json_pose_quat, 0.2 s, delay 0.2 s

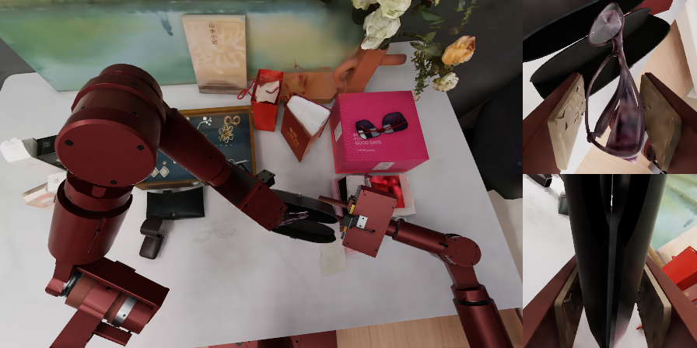R 431 -98 134, 37 91 -21, 80 -20 56, 24. L 387 34 265, -27 -50 -83, -55 -62 55, 31. Camera 322 46 683, 33 0 -95, 0 -100 0
{"right": {"position": [0.431, -0.098, 0.134], "rotation": [0.178, -0.485, -0.607, -0.603], "gripper": 0.024}, "left": {"position": [0.387, 0.034, 0.265], "rotation": [0.292, 0.900, -0.321, -0.045], "gripper": 0.031}}

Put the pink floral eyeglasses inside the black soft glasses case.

{"right": {"rotation": [0.177, -0.485, -0.608, -0.603], "gripper": 0.014}, "left": {"position": [0.400, 0.001, 0.237], "rotation": [0.291, 0.900, -0.323, -0.042], "gripper": 0.021}}
